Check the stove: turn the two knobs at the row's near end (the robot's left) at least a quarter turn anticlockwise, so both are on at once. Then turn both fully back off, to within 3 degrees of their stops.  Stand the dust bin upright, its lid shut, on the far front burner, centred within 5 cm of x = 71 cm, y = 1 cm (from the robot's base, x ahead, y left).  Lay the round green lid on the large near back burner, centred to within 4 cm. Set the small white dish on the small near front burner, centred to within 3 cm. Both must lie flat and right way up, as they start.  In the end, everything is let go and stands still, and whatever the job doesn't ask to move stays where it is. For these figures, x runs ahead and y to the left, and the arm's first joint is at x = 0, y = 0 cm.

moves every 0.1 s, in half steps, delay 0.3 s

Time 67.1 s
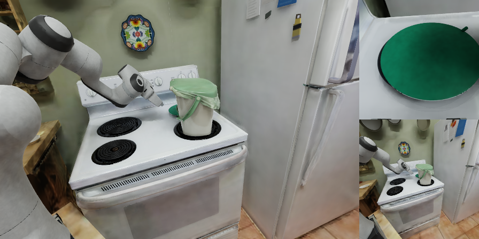C525 R466585498555578530539509408042e399498386

R509524529502490483500e512544509
R505522527504492486500e512540509
R505520525507494492500e513536507
R504520523506496494500
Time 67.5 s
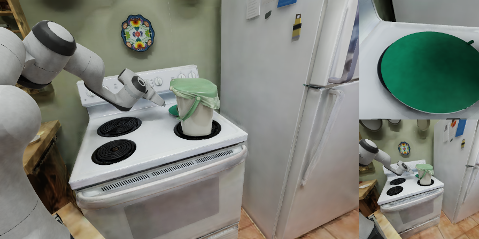C525 R468587500560573532546500411042e399501387

R504518523507498496500
R503518521507498496500
R503518521507498496500
R503518521507498496500
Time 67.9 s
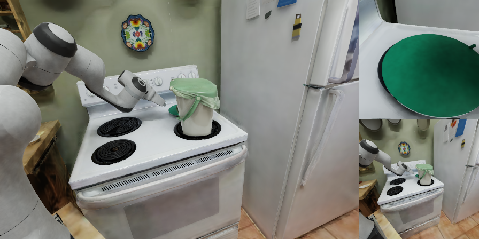C525 R469587500562572532548498412042e399503387

R503518521507498496500
R503520521507498496500
R502518520505498497500
R500514516
R499506514
R498500513
R497498511
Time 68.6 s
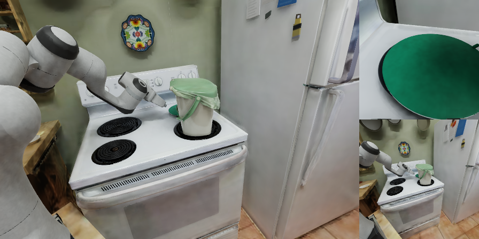C525 R469589501563571533548498412042e400505388

R499498510
R499498510
R498498508
R498498508
